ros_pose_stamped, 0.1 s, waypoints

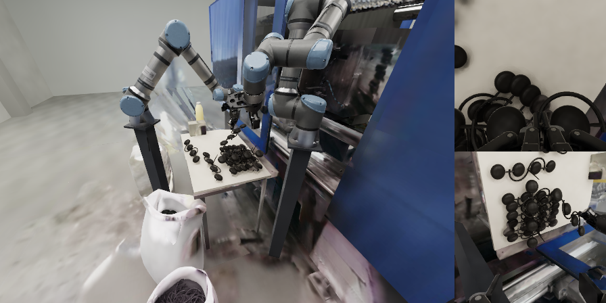R -140 -229 447, 61 8 -79, 70 41 58, 88. L 275 -44 201, 15 16 -98, 95 -30 10, 6. Camera -892 -316 745, 82 22 -53, 26 -97 0
right_pose: {position: {x: -0.1401, y: -0.2287, z: 0.4473}, orientation: {x: 0.500, y: 0.803, z: 0.205, w: 0.250}}
right_gripper: {position: 0.0876}
left_pose: {position: {x: 0.2753, y: -0.0439, z: 0.2010}, orientation: {x: -0.799, y: -0.591, z: -0.109, w: 0.018}}
left_gripper: {position: 0.0063}

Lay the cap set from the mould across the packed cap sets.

right_pose: {position: {x: -0.1644, y: -0.2361, z: 0.4737}, orientation: {x: 0.433, y: 0.831, z: 0.225, w: 0.266}}
left_pose: {position: {x: 0.2140, y: -0.0787, z: 0.2170}, orientation: {x: -0.940, y: -0.313, z: -0.129, w: 0.044}}
left_gripper: {position: 0.0000}
